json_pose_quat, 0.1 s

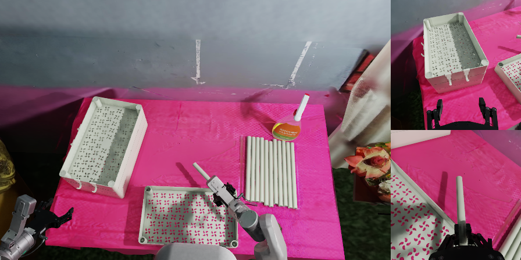R 377 -62 96, 62 40 -67, 69 -69 22, 14. L 251 449 226, 76 -25 -59, -33 -94 -3, 70. Camera 62 1 1177, 46 3 -89, 5 -100 0
{"right": {"position": [0.377, -0.062, 0.096], "rotation": [0.055, -0.828, -0.387, -0.402], "gripper": 0.014}, "left": {"position": [0.251, 0.449, 0.226], "rotation": [0.063, 0.879, -0.157, 0.446], "gripper": 0.070}}

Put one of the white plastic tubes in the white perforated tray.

{"right": {"position": [0.351, -0.045, 0.096], "rotation": [0.105, -0.801, -0.444, -0.388], "gripper": 0.000}}
